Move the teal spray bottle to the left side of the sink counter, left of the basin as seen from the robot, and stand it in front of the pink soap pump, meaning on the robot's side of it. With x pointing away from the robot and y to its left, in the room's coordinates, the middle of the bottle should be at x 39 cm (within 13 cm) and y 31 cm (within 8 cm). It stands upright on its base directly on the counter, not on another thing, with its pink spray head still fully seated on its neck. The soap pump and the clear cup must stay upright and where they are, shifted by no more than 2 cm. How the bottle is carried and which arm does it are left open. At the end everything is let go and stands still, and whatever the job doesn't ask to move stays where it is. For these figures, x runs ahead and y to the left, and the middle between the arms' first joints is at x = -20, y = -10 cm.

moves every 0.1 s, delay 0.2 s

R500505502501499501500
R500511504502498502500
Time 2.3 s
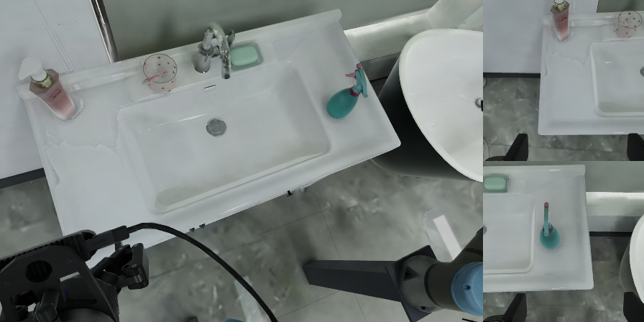C571 R653631328485589543593497537087 L470626251478587544592504538088

R499523509504495504500
R498532512506493505500
R497547517508489507500
R497555520510487508500
R496564524511485509500
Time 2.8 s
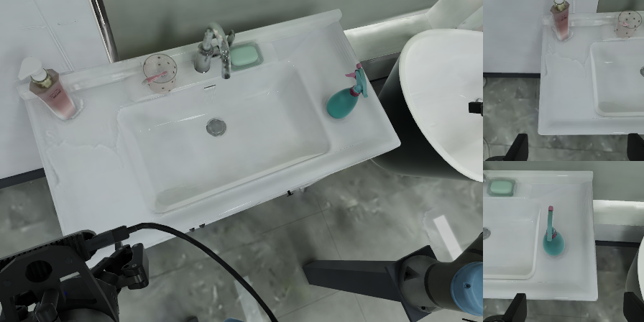C571 R652641332478586547590500543087 L470626251478587544592504538088

R494567525511485510500
R493569526511485510500
R492569526512485510500
R490568526512485510500
R488569525512485510500
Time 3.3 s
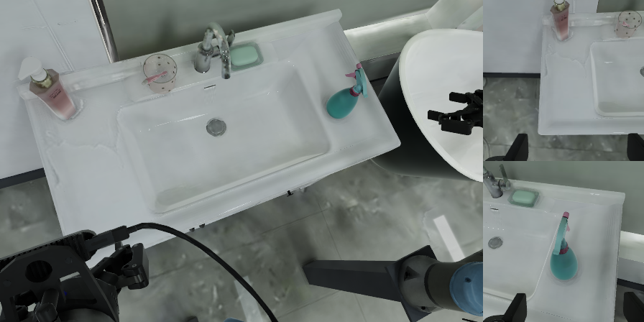C571 R650669343454572552577504563087 L470626251478587544592504538088

R486566524511485510500
R484563523511486509500
R484551520509488508500
R484541517508490507500
R488526511504494504500
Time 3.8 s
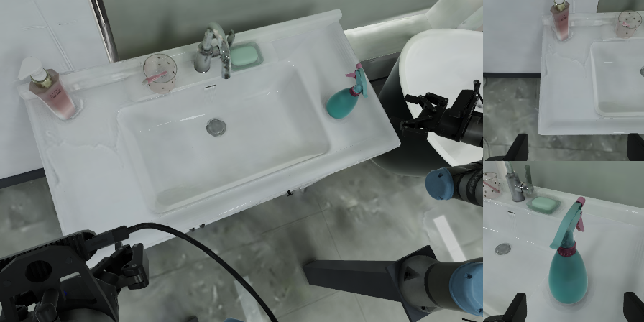C571 R643699354432553551560502580087 L470626251478587544592504538088

R491519508502498502500
R495507504
R497504502
hold
hold
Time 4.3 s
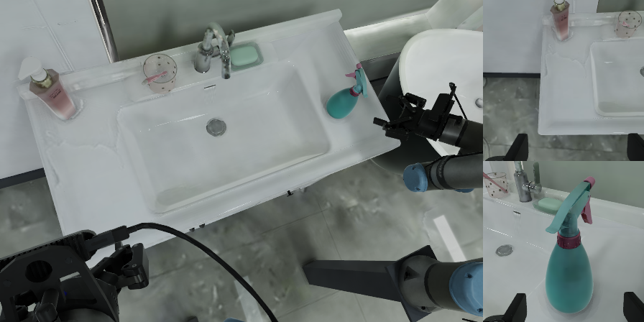C571 R639709358426547549555500583087 L470626251478587544592504538088

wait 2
R496502502
R493505505
R484511510
R478516514500499499500
R470521519
R467523521
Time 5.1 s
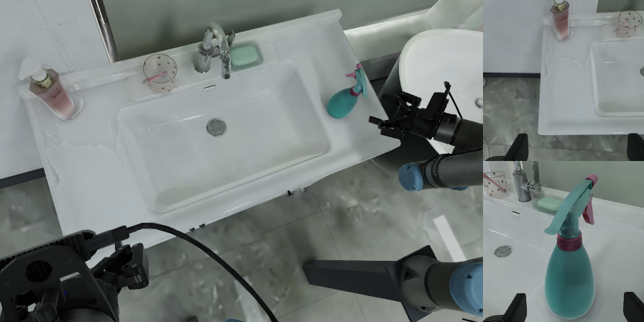C571 R635712360426547549555500584087 L470626251478587544592504538088

R468522520
R472519518
R480513514
R485510511
R489507507
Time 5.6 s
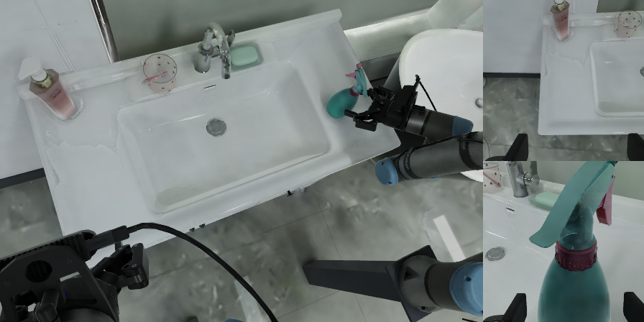C571 R622721369426548548554500584087 L470626251478587544592504538088

R490506506
R494503504500500500460
R498501502500500500460
R500500501500500500460
R500500500500500500460
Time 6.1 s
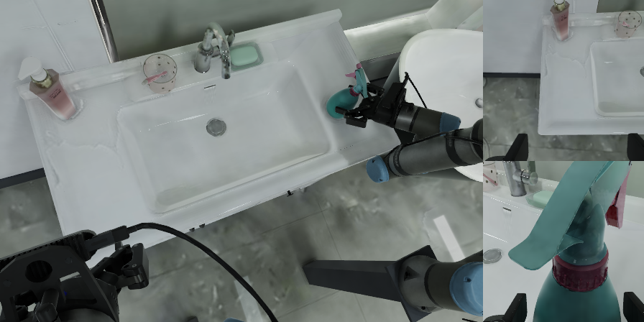C571 R617724372426548548554500584079 L470626251478587544592504538088

R500500500500500500460
R500500500500500500460
R500500500500500500460
hold
hold
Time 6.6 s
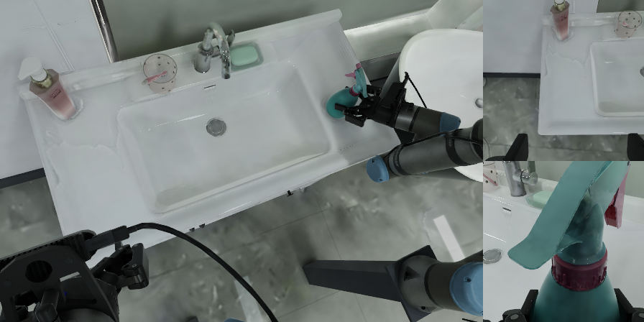C571 R617724372426547548554500584068 L470626251478587544592504538088

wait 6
R500494500
R500489500
R497474499
R495464498
R477456491500498500490
R463457484500497500490
R441467476500495500490
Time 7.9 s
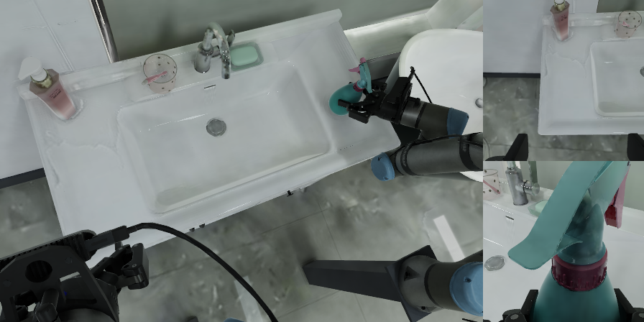C571 R616715371426548548554500584068 L470626251478587544592504538088

R433477473500496501490
R425488470500496500490
R425491469500496500490
R424495469500495500490
R424497470500495501490
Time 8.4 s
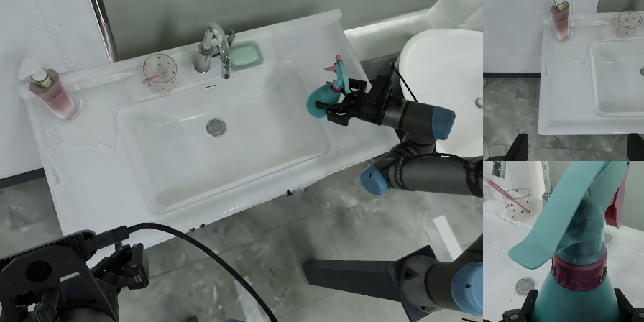C571 R592703361424548543549500587068 L470626251478587544592504538088

R424498470500496501490
R424499470500496500490
R424500470500496500490
R424500470500496500490
R424500470500496500490
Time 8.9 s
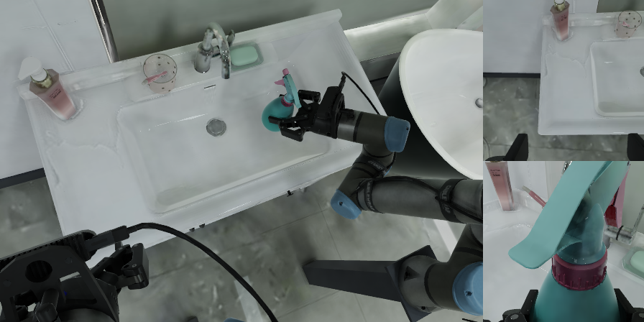C571 R554702346420548537543500590068 L470626251478587544592504538088

R424500470500496500490
R424501470500495500490
R424501470500495500490
R424501470500496500490
R424501470500496500490
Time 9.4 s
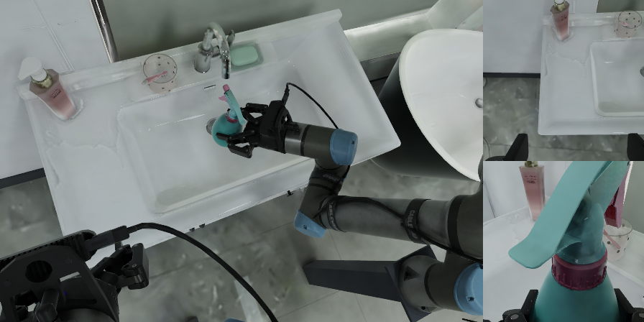C571 R523702333418548533537500593068 L470626251478587544592504538088

R424502469500496500490
R424502470500495500490
R424502470500496500490
R424502470500496500490
R425504470500496500490
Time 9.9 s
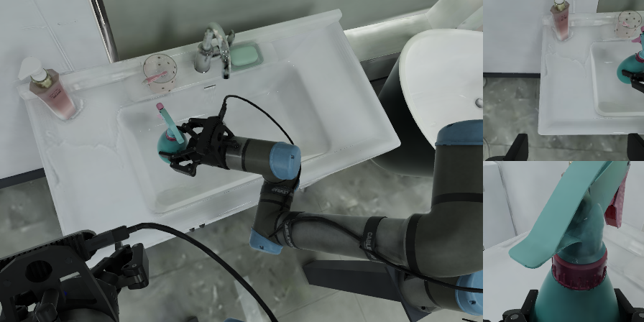C571 R486703318416548526530500595068 L470626251478587544592504538088

R425506470500496500490
R430510472500496500490
R434513473500496500490
R450520479
R462525484
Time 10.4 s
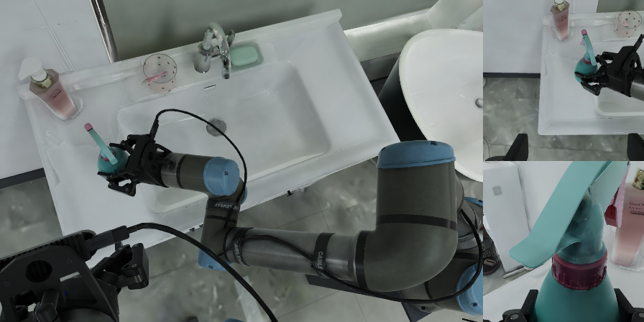C571 R455705305415548522524500597068 L470626251478587544592504538088

R482524492
R491519496
R499510499
R499504500
hold
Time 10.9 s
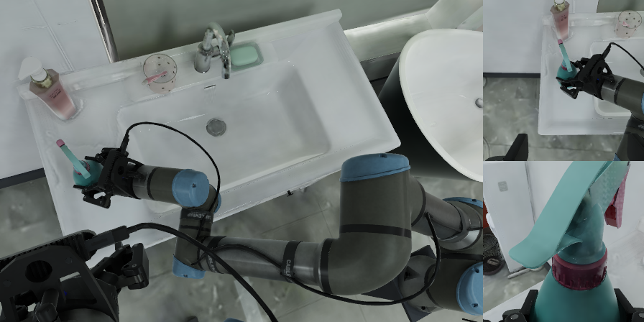C571 R440715299414548519522500598068 L470626251478587544592504538088

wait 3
R500504500
R500507500
R500513500
R499516500
R499516500
R499512499
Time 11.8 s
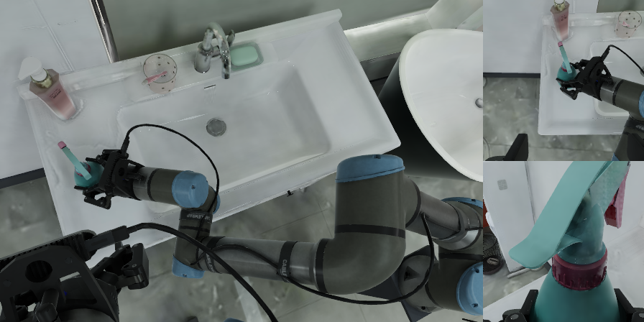C571 R440718299414548519522500598068 L470626251478587544592504538088

R500508499
R500507499501500501490
R500504500
R500502500
hold
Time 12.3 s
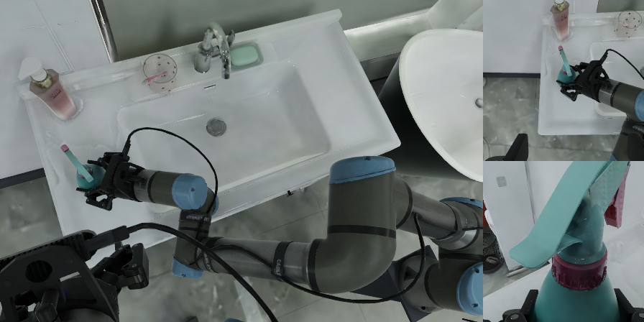C571 R440723299414547520522500597068 L470626251478587544592504538088

hold
R500501500500500499520
R500502500500500499520
R500501500500500500520
R500499500500500501515
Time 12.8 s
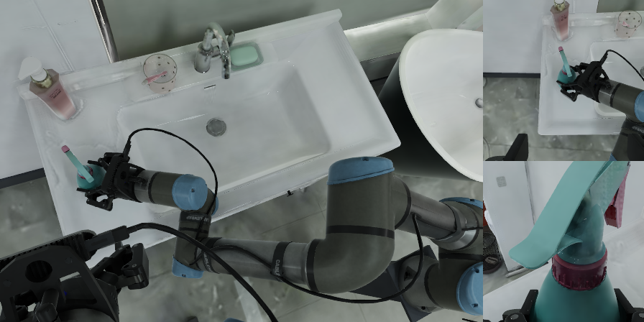C571 R440724299414547520522499598070 L470626251478587544592504538088

R505497498
R510496497
R522487494
R530480493
R540472490
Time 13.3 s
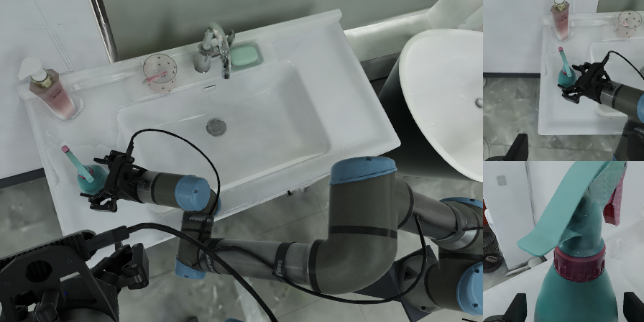C571 R442723298414547520522499598087 L470626251478587544592504538088

R544468489
R542467489
R537470491
R525478494
R518484496
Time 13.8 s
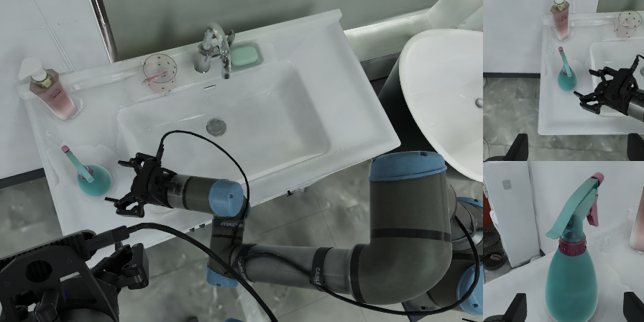C571 R458713295414547520522499598087 L470626251478587544592504538088

R507492498
R503495499
R500498500
hold
hold
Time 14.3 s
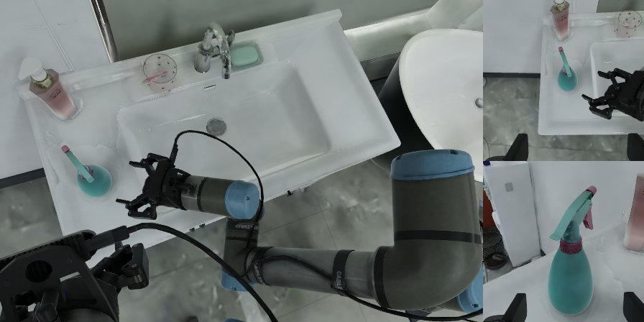C571 R465706293414547520522499598087 L470626251478587544592504538088

hold
hold
hold
hold
hold
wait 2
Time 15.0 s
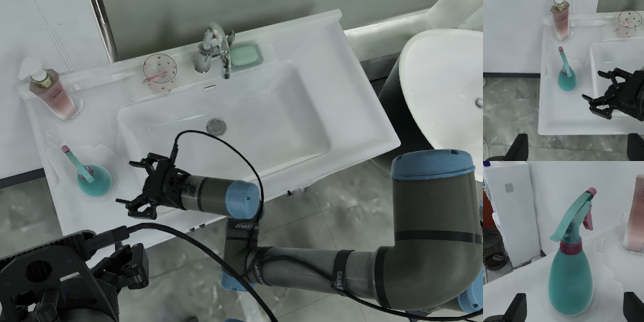C571 R465706293414547520522499598087 L470626251478587544592504538088

hold
hold
hold
hold
hold
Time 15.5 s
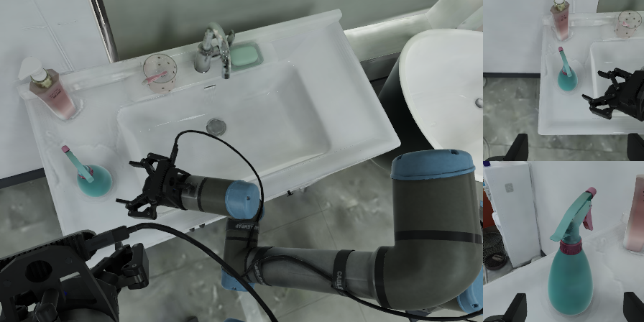C571 R466706293414547520522499598087 L470626251478587544592504538088

hold
hold
hold
hold
hold
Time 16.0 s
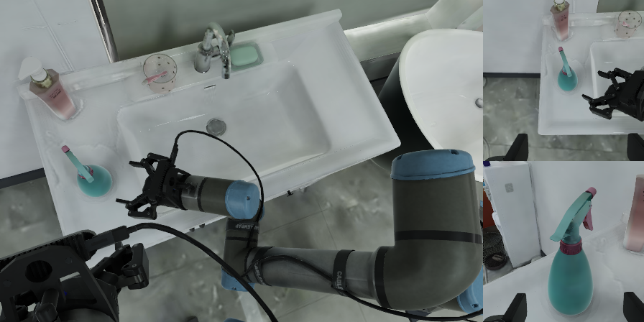C571 R466706293414547520522499598087 L470626251478587544592504538088

done
